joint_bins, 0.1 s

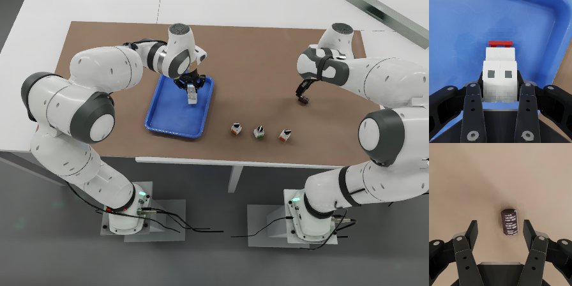R joints 7 -7 -4 -138 4 130 -47, 466 -359 79, -1 6 -100, 75 -66 -5, 64. L joints -34 3 1 -127 -3 131 -31, 461 138 62, -2 -4 -100, 5 -100 4, 38. Camera -202 12 1022, 39 1 -92, 4 -100 0

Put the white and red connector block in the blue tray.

128 129 127 127 126 130 125 187 128 128 128 128 128 128 128 1
